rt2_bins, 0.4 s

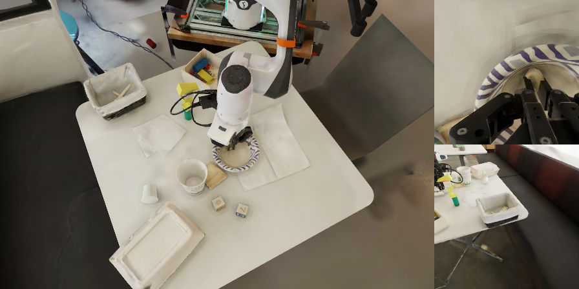R 602 56 19, 0 0 -100, -43 90 0, 13. Camera 1040 103 890, -44 -9 -89, -20 98 0

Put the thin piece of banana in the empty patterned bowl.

0 128 128 128 128 128 128 224
